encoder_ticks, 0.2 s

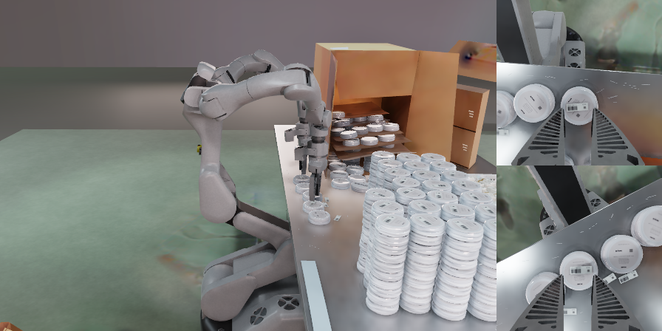R joints 34 -29 -133 -114 20 -9 55, 171 -79 72, 0 0 -100, 50 86 0, 53. L joints -37 53 140 -109 13 -37 -54, 170 230 71, 0 0 -100, -2 100 0, 53. Base. Camera -181 -1719 809, 4 94 -34, 100 -4 0
2430,1714,532,755,2276,1946,2675,53,1630,2650,3640,805,2197,1625,1437,53,0,0,2048

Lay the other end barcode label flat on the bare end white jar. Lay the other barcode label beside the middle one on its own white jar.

2431,1712,532,760,2276,1954,2678,45,1633,2638,3633,809,2188,1626,1437,45,0,0,2048
